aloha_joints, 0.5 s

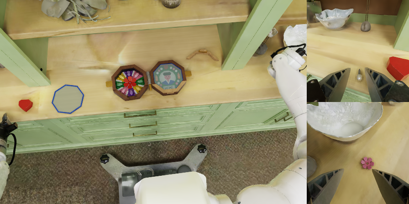R joints -36 -29 31 -65 119 21 -61, 544 -611 266, 35 -54 -77, -83 -56 1, 56. L joints -9 2 55 -77 -100 -17 -3, 451 648 236, 85 24 -47, 28 -96 0, 26. Camera 89 35 1233, 34 -4 -94, -11 -99 0
[-0.154, 0.031, 0.965, -1.350, -1.746, -0.292, -0.056, 0.30, -0.629, -0.504, 0.550, -1.135, 2.072, 0.361, -1.072, 0.65]

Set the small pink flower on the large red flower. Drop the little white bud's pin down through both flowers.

[-0.154, 0.031, 0.965, -1.350, -1.746, -0.292, -0.056, 0.32, -0.601, -0.577, 0.538, -0.933, 2.029, 0.369, -0.997, 0.64]
